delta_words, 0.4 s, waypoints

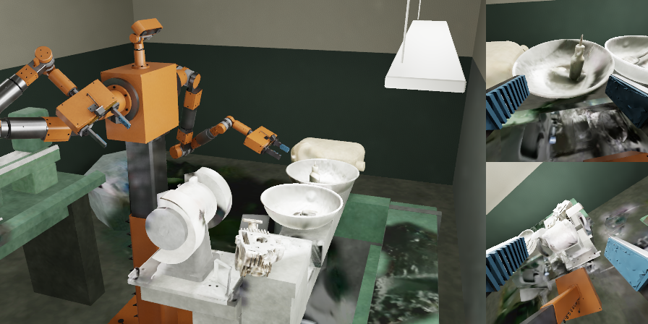R -383 430 1431, 72 64 -26, -61 40 -68, 88. L 175 728 2120, 82 40 -40, -45 4 -89, 88. Camera 880, 0 34 94, 100 0 0

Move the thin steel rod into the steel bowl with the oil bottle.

L right 12 up 52 near 45 tipaway 16 cw 22 tipleft 2
